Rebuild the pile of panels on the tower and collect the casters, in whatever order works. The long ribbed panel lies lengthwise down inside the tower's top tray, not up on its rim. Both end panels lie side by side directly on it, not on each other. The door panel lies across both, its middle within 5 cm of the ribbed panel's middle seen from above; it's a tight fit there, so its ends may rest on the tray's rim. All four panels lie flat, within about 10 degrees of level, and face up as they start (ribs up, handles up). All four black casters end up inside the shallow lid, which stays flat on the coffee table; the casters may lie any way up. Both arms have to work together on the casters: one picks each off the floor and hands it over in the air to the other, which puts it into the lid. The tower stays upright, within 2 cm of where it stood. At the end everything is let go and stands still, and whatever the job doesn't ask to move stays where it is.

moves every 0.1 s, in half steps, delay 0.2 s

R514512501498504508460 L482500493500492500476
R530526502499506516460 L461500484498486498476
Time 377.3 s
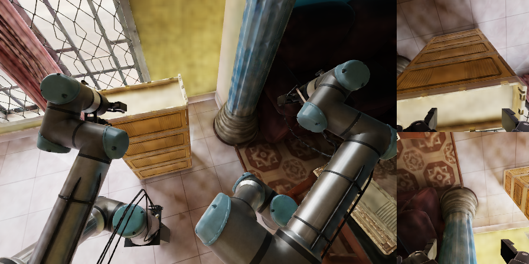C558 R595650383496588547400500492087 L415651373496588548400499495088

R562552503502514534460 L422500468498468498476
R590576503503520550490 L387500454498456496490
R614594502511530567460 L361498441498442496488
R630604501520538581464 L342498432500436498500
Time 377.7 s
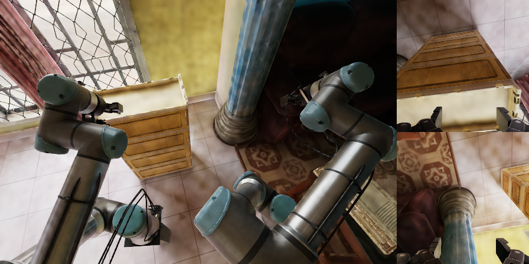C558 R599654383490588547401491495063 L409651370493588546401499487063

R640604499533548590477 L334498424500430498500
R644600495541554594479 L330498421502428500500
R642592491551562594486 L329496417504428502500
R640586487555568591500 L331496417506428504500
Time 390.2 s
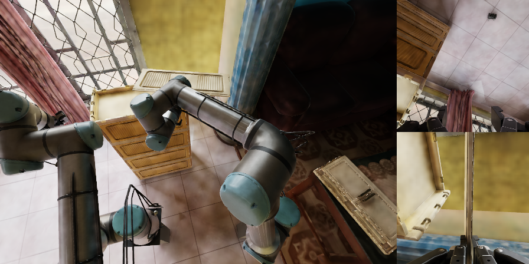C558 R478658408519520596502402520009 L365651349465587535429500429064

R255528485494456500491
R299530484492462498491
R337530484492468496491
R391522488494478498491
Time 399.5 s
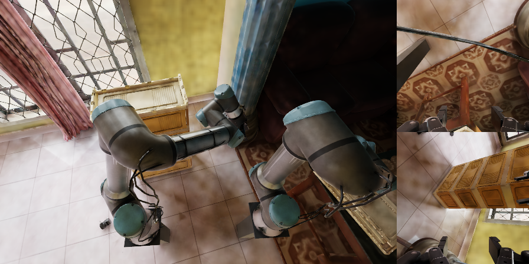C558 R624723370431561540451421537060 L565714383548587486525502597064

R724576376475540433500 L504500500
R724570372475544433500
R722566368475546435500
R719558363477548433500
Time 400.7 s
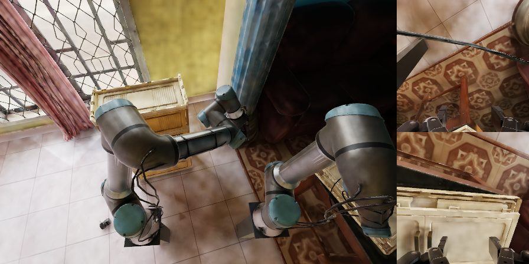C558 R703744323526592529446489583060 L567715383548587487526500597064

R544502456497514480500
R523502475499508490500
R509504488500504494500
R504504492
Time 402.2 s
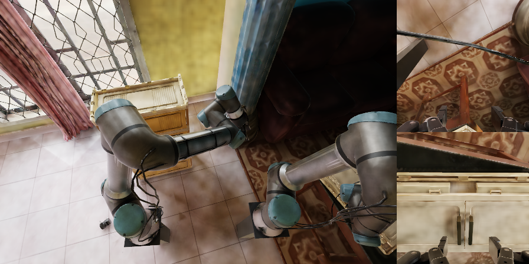C558 R715745312545587523454500589060 L567715383548587487526500597064

R553588521
R555594523
R549586522
R543578520
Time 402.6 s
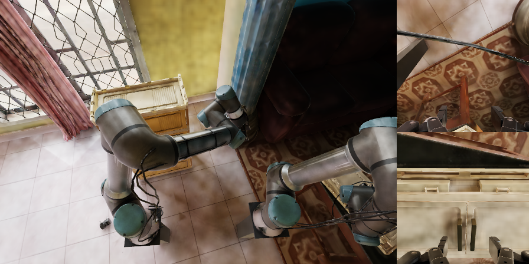C558 R720753314545587523454500589060 L567715383548587487526500597064

R529554515
R518534509
R510518505500500500460
R506510504500500500460
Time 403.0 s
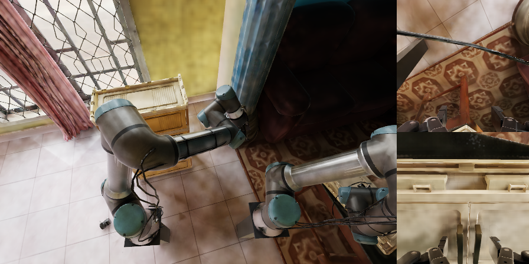C558 R725762316545587523454500589060 L567715383548587487526500597064

R504504502500500500460
hold
R502500500500500500460
R500498500500500500464
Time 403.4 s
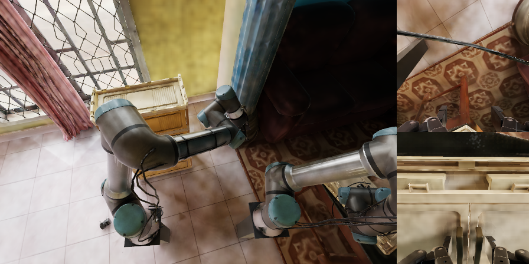C558 R726764317545587523454500589043 L567715383548587487526500597064

R500474500500500500464
R500448500500500500464
R500424500
R500408500
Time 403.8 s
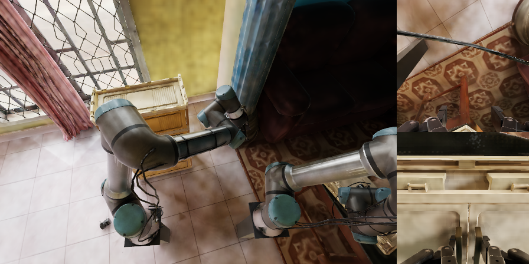C558 R726763317544587523454500589037 L567715383548587487526500597064

R500424500
R500446500
R500468500
R500482500
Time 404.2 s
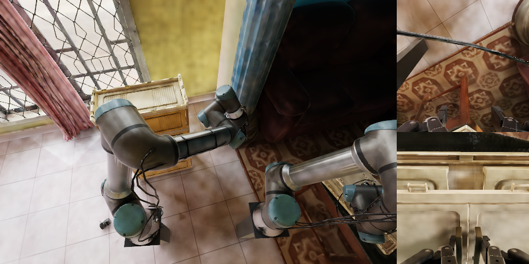C558 R726755317544587523454500589037 L567715383548587487526500597064

R500490500
R500494500
R500496500
hold
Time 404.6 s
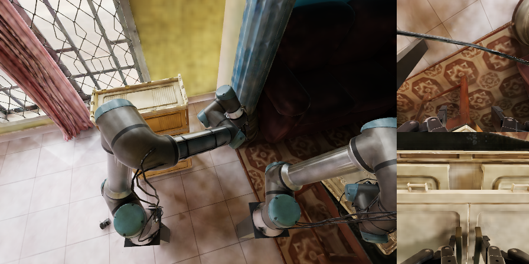C558 R726752317544587523454500589037 L567715383548587487526500597064

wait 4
R483500513500488502490
R467498528498476502490
R431494560498450502490
R400490585498428502490
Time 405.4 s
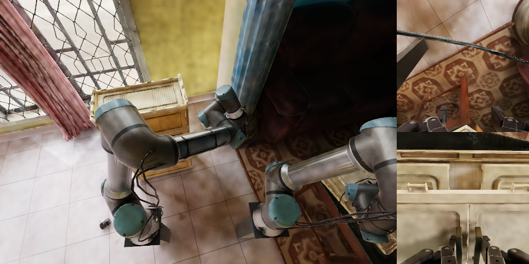C558 R726751317544587523453500588037 L567715383548587487526500597064

R366488613498406502490
R340484630500392500490
R317484640502382500490
R303482642502378500490
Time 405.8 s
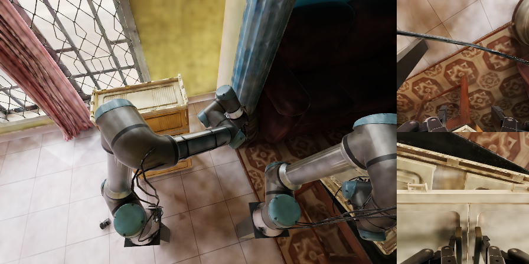C558 R715750326536587533431500573037 L567715383548587487526500597064

R289480639502376500490
R281478633502374500490
R272476626502374500490
R268474618502376500490
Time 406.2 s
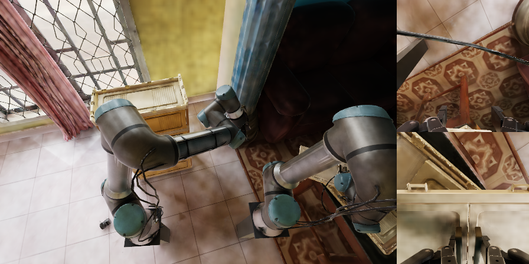C558 R692748343515587546405500531037 L567715383548587487526500597064

R263472606502378500490
R259470599502378502490
R256466587502382502490
R254462579500384502490
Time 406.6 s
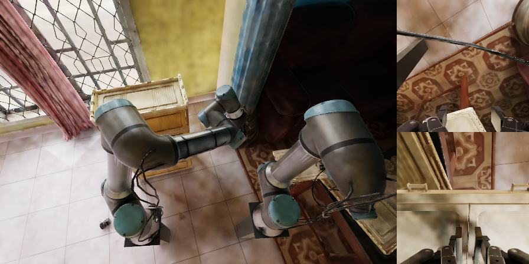C558 R665745358490587548402500479037 L567715383548587487526500597064

R253458569500390500490
R253454561500394500490
R252450553500402500490
R252448547500408500490
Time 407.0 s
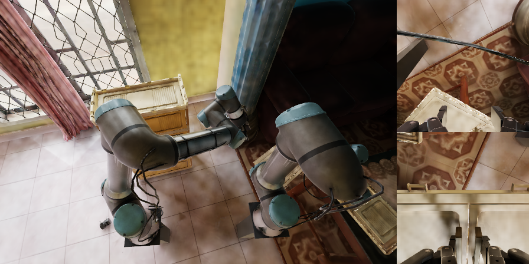C558 R635741369468587538423500436037 L567715383548587487526500597064

R264448538500420500490
R275448534500430500490
R315456524500446500490
R351462518500460500490
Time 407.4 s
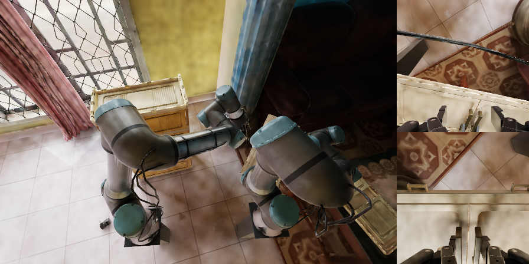C558 R606735375456587523454500411037 L567715383548587487526500597064

R400474511500474502490
R440484505500486500490
R468490504500492500490
R486494501
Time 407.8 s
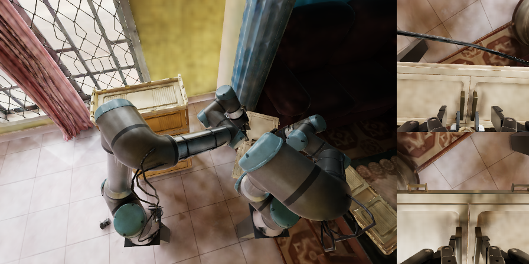C558 R587731378452587514471500404037 L567715383548587487526500597064

R494496500
hold
hold
hold
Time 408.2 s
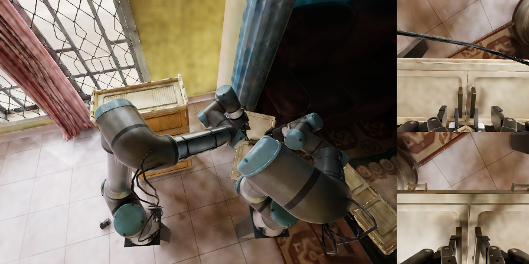C558 R584730378452587513473500404037 L567715383548587487526500597064

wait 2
L510518497
L520534495
L534560490
L545580486500502500500
L547586484
L547584484
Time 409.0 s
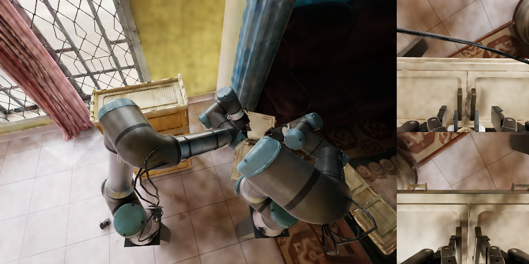C558 R584729378452587513474500404037 L569718382548587487526500597064

L533562488
L522542491
L512524495500500500460
L506512498500500500460
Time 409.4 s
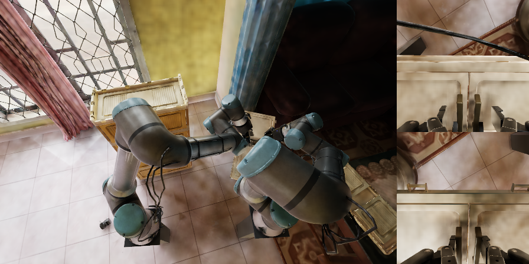C558 R584729378452587513474500404037 L574727380548587486527500596064

L502506498500500500460
L502504498
L500502500500500500460
L500502498500500500463
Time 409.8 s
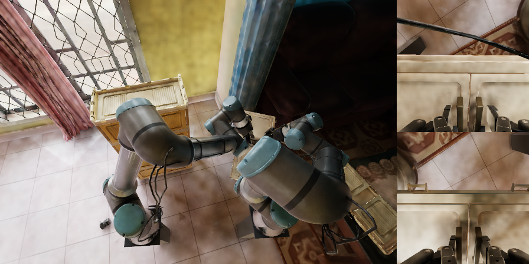C558 R584729378452587513474500404037 L576729380548587486527500596045

L500502498500500500463
L500500498500500500463
R500500500500500502526
R500500502500500502526
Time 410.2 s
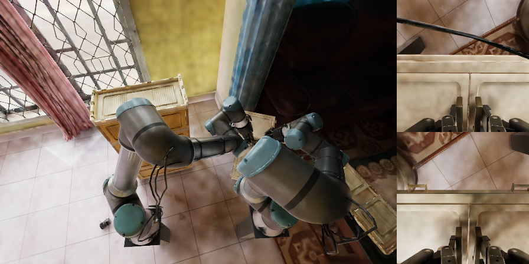C558 R584730378452587513474500404037 L576730380548587486527500596037

R500500502500500502526
R498500502500500500526
R508484500500500500523
R518468495500500500509
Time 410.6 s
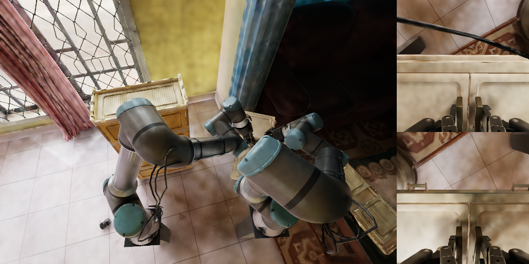C558 R584730378452587513474500404046 L576730380548587486527500596037

R546442490498498498467
R569424484496498496468
R615446482484490491468 L489486511
R653476480473482485490 L477474521502500500490
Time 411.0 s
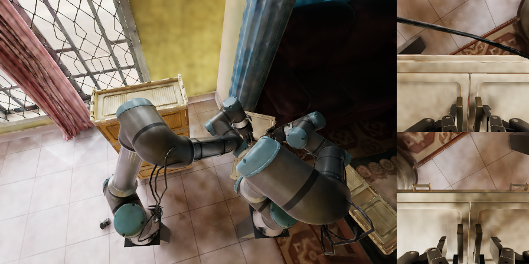C558 R586726378452587513474499403062 L576730380548587486527500596037

R687512478463474482478 L452444545506498500490
R709540479457468480493 L429420564508496500490
R723558478453464480500 L404390579506488500490
R731568480453460482500 L382368590504482500490
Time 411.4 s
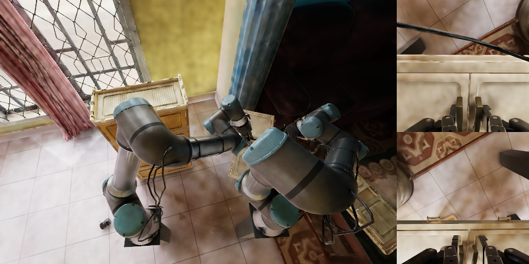C558 R602722375456590501480492402030 L573727382548587487527500596037

R733574480451458484500 L368350589500476500490
R735578480453458486500 L358340587496470500490
R733580480453456488500 L350334578496470500490
R733580482453456488500 L345332570496470498490
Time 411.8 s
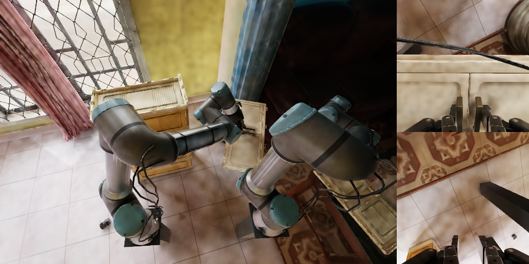C558 R630730373465591477494473404030 L560713392548587491521498598037

R733582482453456490500 L337334560498474498490
R733582482453454490500 L333336555500476498490
R733582482454454492500 L324342549502476498490
R733584482454454492500 L318348545504474498490
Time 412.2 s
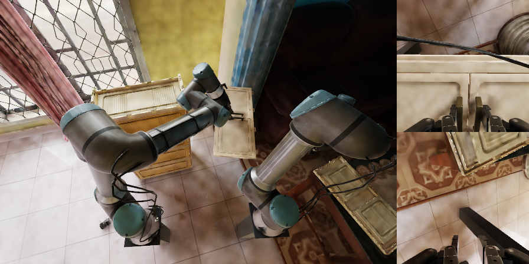C558 R658739371475585454509455411030 L542693401549587496509500600037

R720580485456456494500 L310362542502468498490
R708576485458458494500 L302372540500460498490
R670562487466466496500 L294384539498452500490
R636550489472472495500 L288394539498446500490
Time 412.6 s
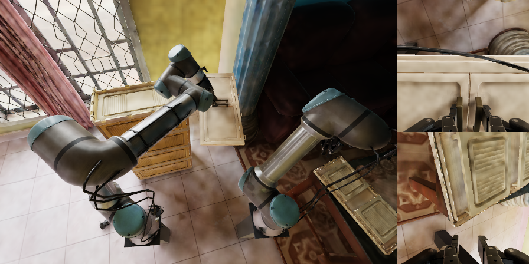C558 R686749369488575435523439424030 L520675407550587502497499600037

R590532493480480497500 L284404537498440500490
R554520495488488499500 L280410537498436500490
R530510496494494498500 L278416535498432502490
R514506499 L275420534500428502490
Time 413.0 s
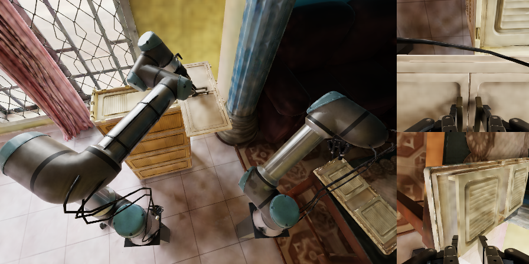C558 R703756368498567426531430436030 L495662412549587512476500597037

R508502500 L271424530500424502490
R504502500 L269428528500420502490
L267432524500414502490
L267434522498412502490
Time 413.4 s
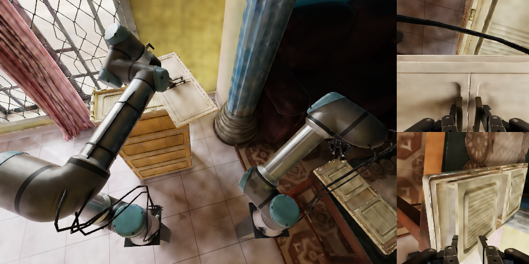C558 R705757368500565424532428438030 L468652416543587525449501586037

L265436518498408502490
L264440514498404502490
L262442508498402502490
L262446504498398500490
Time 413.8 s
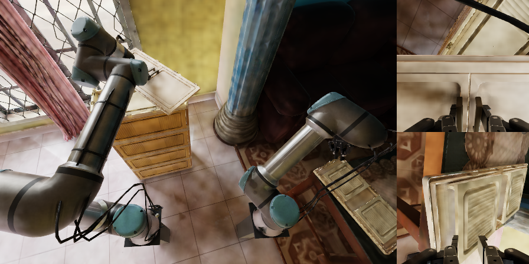C558 R706757368500565424531428438030 L440645419530588538422500562037

L260448500498396500490
L259452496500394500490
L259456492500390500490
L259460486500390502490
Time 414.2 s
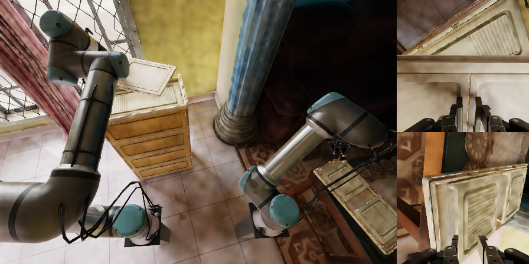C558 R706757368500565424531428438030 L411638420512588546403500525037

L259462482500388502490
L258464476502386502490
L270468476504392502490
L282472473504396504490
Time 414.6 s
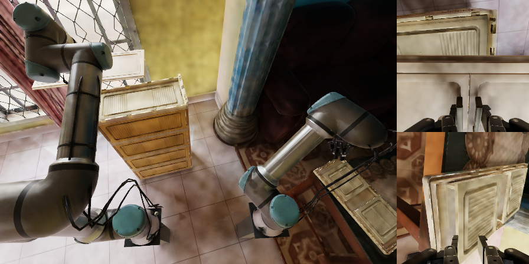C558 R706757368500565424532428438030 L383633419490588546402500479037

L320476475506414504490
L353482480504432504490
L401488485504454502490
L439492491502472502490
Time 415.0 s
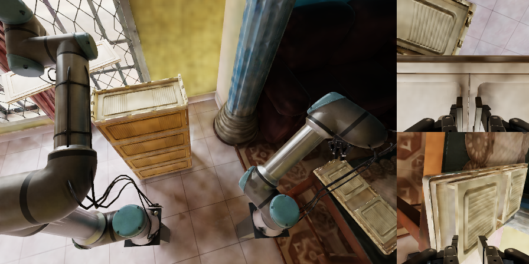C558 R706757368500565424531428438030 L355629415469587538422500437037

L466496496502484502490
L482498499500492502490
L490498501
L494498500
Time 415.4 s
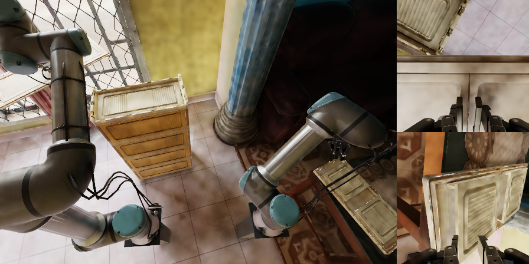C558 R706757368500565424531428438030 L348628414465587535429500429037

hold
hold
hold
hold
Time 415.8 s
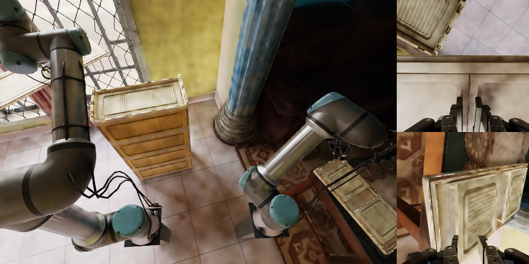C558 R706757368500565424531428438030 L347628414464587534431499428037

hold
R499516488
R499532478
R498552464
R498568452
R497570446
R497566444
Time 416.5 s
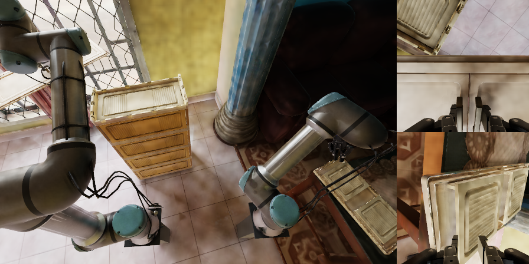C558 R706759366500566425531428438030 L347628414464587534431499428037

R497556446
R497548446
R498534460
R499522472
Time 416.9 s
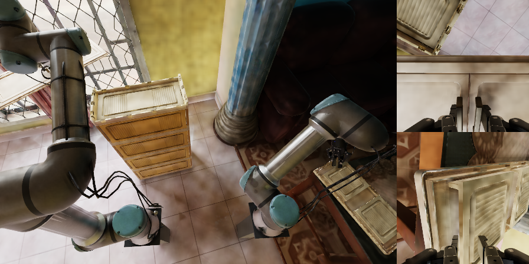C558 R706767359500566425531428438030 L347628414464587534430499428037

R499514484
R499508490
R500500494488500495500
R500492494475500489500
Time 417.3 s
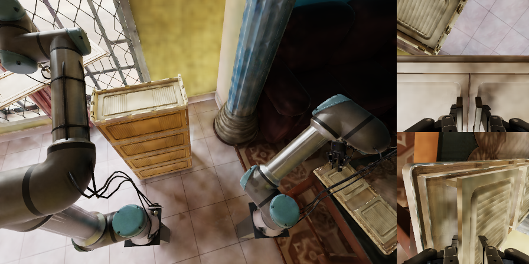C558 R706770356500566425531428438030 L347628414464587534430499428037

R500480496459502480500
R500470502447500475500
R500464502438500469500
R500460504434500467500
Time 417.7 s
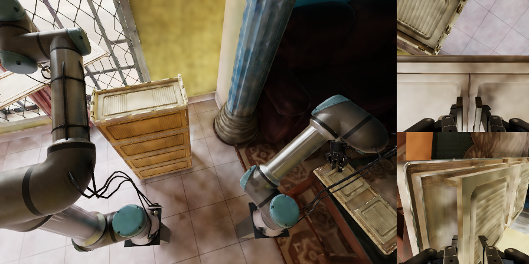C558 R706769354502558419528422444030 L347628414464587534430499428037

R502454502440498471500
R504448500449498475500
R504458502465498482470
R502470504479498487470
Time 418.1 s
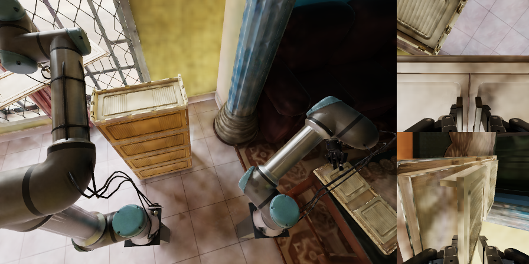C558 R706765354507535407517407467030 L347628414464587534430499428037

R502482504490498493470
R500490504494498496490
R500466504498498498480
R500442504498500500492
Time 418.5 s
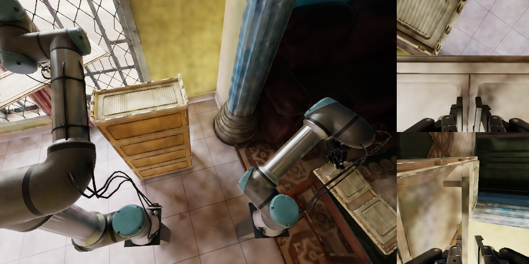C558 R706761354510523403511403478014 L347628414464587534430499428037

R500416504500500500492
R500398504500500500492
R500416504
R498440502
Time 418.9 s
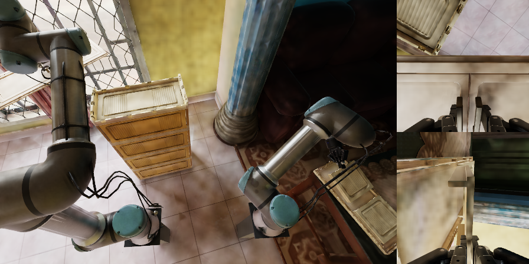C558 R706754354510522403511403479009 L347628414464587534430499428037

R498464502
R498480502
R498490502
R498494502
